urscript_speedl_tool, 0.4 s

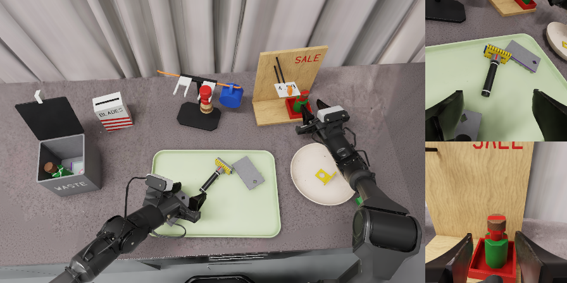R 284 748 504, -29 13 95, 96 -1 29, 45. L -75 750 233, 55 60 58, 83 -30 -47, 77. Camera 848, -2 89 46, 100 2 0

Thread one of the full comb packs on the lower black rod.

speedl(in_tool([0.000, 0.000, 0.000, 0.00, 0.00, 0.00]), a=5) # right
rq_move(138) # right
speedl(in_tool([-0.035, -0.040, -0.016, 0.07, -0.17, 0.35]), a=5) # left
rq_move(57) # left
